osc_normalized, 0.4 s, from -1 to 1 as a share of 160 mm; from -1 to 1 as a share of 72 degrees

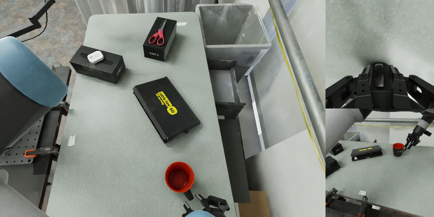R 684 -296 69, -23 45 -86, -90 -45 0, 32. Camera 597 -280 659, 3 45 -89, 100 -7 -1

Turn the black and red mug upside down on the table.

[-0.019, 0.032, -0.067, -0.004, 0.002, -0.002, 0.43]
